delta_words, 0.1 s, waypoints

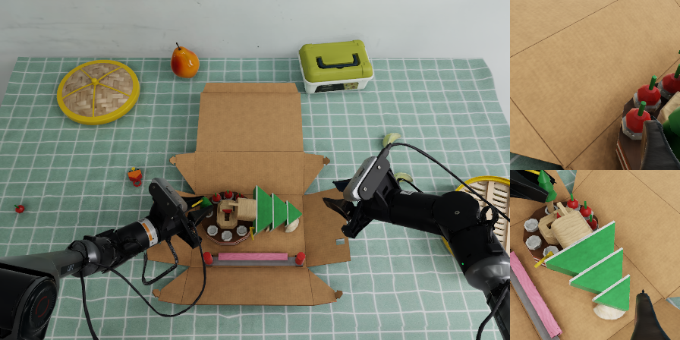R 149 655 301, -64 62 45, 58 0 81, 35. L -109 774 330, 69 43 58, 65 -3 -76, 22. Camera 851, 0 88 47, 100 0 0

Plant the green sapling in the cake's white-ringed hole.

R right 0 tipnear 1 cw 1 close 1 L left 1 down 9 tipleft 1 close 6
